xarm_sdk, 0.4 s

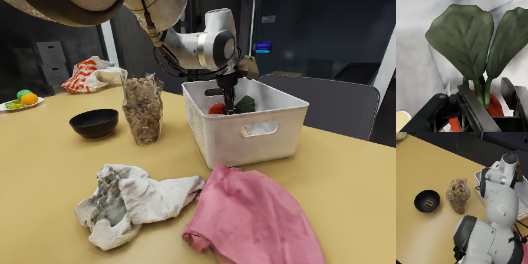R 826 14 61, 30 0 -95, -84 -47 -26, 44. Camera 174 -333 341, 70 55 -46, 61 -79 -4
arm.set_servo_cartesian([826.4, 13.5, 61.4, -164.5, -8.3, -62.9])
arm.set_gripper_position(431)

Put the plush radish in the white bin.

arm.set_servo_cartesian([821.4, 13.5, 92.1, -164.6, -8.3, -62.8])
arm.set_gripper_position(439)
